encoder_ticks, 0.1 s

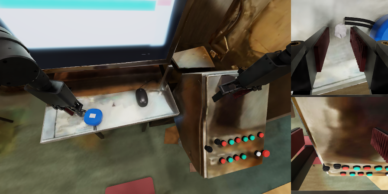R joints -69 61 127 -111 44 141 15, 457 -430 153, 5 2 -100, 0 -100 -2, 86. L joints 23 88 -56 -56 -44 99 -38, 542 174 20, 3 -1 -100, -29 -96 0, 29. Camera 293 -39 544, 47 -18 -86, -19 -98 10
1266,2737,3491,781,2553,3657,2223,86,2314,3045,1411,1414,1545,3170,1614,29

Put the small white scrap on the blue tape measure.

1262,2739,3494,775,2555,3659,2224,86,2319,3045,1412,1413,1547,3165,1615,31
